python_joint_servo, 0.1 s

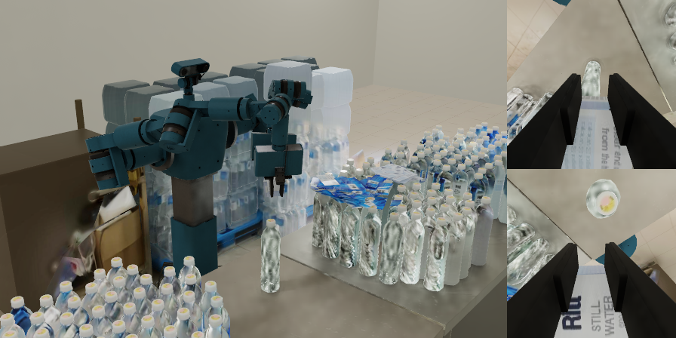R joints 18 95 135 16 -32 101 59, 548 -155 326, -14 12 -98, -66 -75 0, 23. L joints -41 116 48 -26 13 -91 -2, 475 -89 326, 9 -18 -98, 65 75 -8, 22. Torso joints 177. Base. Camera 1531 -1413 984, -61 71 -34, 76 65 0
right.servo_j([0.313, 1.658, 2.362, 0.284, -0.563, 1.769, 1.034])
right.gripper.move(0.023)
left.servo_j([-0.722, 2.016, 0.835, -0.450, 0.231, -1.595, -0.029])
left.gripper.move(0.022)
torso.move(0.177)
base.move(0.000, 0.000, 0.000)

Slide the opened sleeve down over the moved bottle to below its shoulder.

right.gripper.move(0.022)
base.move(-0.004, -0.008, -0.010)
